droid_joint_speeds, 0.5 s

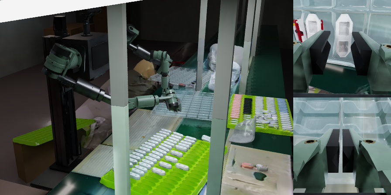R joints 154 -109 -106 -30 60 65 -68, 445 245 31, -8 76 -64, 99 10 0, 3. L joints 45 59 -40 -123 -63 122 -92, 323 415 54, -3 24 -97, 9 -96 -25, 25. Camera 938 -1677 846, -32 88 -34, 94 34 0

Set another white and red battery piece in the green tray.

[0.01, 0.01, 0.00, -0.02, 0.00, 0.02, 0.02, 0.78, 0.09, 0.02, -0.01, 0.02, 0.10, -0.01, 0.05, 0.64]
